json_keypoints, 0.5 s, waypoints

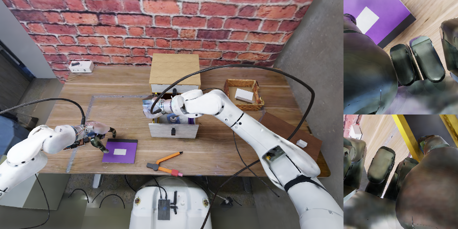R 594 86 163, 45 3 -89, -1 -100 -4, 5, tips 45 -153 233, 44 -166 234, 32 -140 150, 53 -143 143, 67 -149 120. L 439 304 85, -25 -16 -96, 97 -7 -24, 73, tips -15 126 242, -15 213 239, 4 149 142, 22 154 133, 41 162 118. Camera 148 3 833, 52 0 -85, 1 -100 0
{"right": {"points": [540.6, 83.1, 270.4, 594.3, 98.8, 163.5, 593.9, 73.4, 162.6], "thumb": [44.7, -152.9, 233.3], "index": [44.4, -166.5, 234.3], "middle": [31.6, -140.0, 149.7], "ring": [53.2, -143.5, 142.6], "little": [67.0, -149.1, 119.7]}, "left": {"points": [468.5, 323.0, 200.1, 484.2, 300.5, 74.3, 393.7, 307.3, 96.4], "thumb": [-14.8, 126.2, 242.0], "index": [-15.1, 212.7, 239.3], "middle": [4.0, 149.4, 142.2], "ring": [22.1, 153.6, 132.6], "little": [41.0, 161.7, 117.7]}}

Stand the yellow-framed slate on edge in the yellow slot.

{"right": {"points": [547.8, 84.0, 262.9, 596.0, 96.4, 153.3, 595.7, 76.4, 152.7], "index": [44.4, -166.4, 234.3]}, "left": {"points": [468.5, 322.3, 200.1, 485.4, 300.2, 73.9, 392.5, 307.3, 96.7], "thumb": [-14.6, 126.9, 242.0], "index": [-14.9, 212.1, 239.3]}}
